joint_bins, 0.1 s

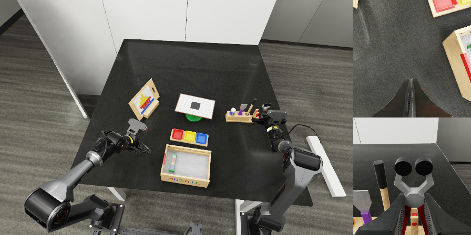R joints -13 109 -53 -24 -47 13, 516 -407 165, 98 2 -18, 2 -100 0, 22. L joints -21 69 -47 2 43 -1, 266 206 190, 43 -19 -88, -41 -91 0, 0. Camera -137 33 999, 57 2 -82, 6 -100 2

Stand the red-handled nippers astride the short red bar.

128 129 126 128 129 128 0 128 128 128 128 128 128 0
